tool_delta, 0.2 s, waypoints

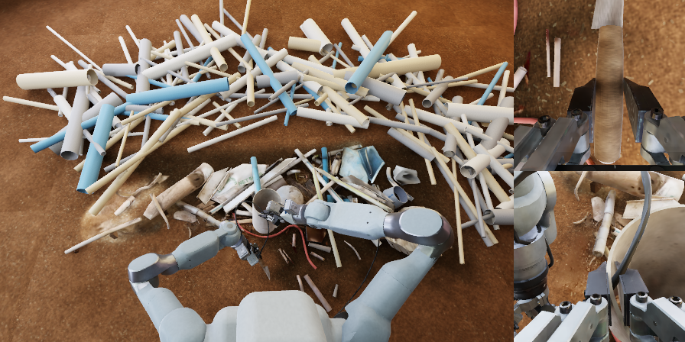R 23 1168 380, -69 69 22, 30 0 96, 8. L 23 1432 236, 45 87 -20, -79 28 -55, 22. Camera 1576, 1 89 45, 100 -1 0

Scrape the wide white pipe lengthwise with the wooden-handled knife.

R500500500500500500492 L476482450522500473478
